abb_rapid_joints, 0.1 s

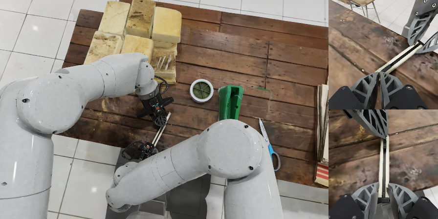R joints -2 -100 -36 -113 157 -58 -78, 245 50 13, 47 -14 -87, -28 -96 0, 18. L joints 172 82 -117 -64 -63 -41 -57, 352 26 21, -51 -39 -77, -61 79 0, 0. Camera 247 -2 763, 22 4 -98, 19 -98 0
T_ROB_R: MoveAbsJ [-1.7,-99.7,-35.6,-113.0,157.2,-58.4,-78.3], vmax, fine, tool0;
T_ROB_R: g_MoveTo 17.5;
T_ROB_L: MoveAbsJ [172.1,82.2,-117.0,-63.9,-63.5,-41.1,-57.0], vmax, fine, tool0;
T_ROB_L: g_MoveTo 0.0;

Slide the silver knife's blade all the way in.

T_ROB_R: g_MoveTo 0.0;
T_ROB_L: MoveAbsJ [170.6,81.2,-116.2,-67.8,-61.7,-40.5,-54.1], vmax, fine, tool0;
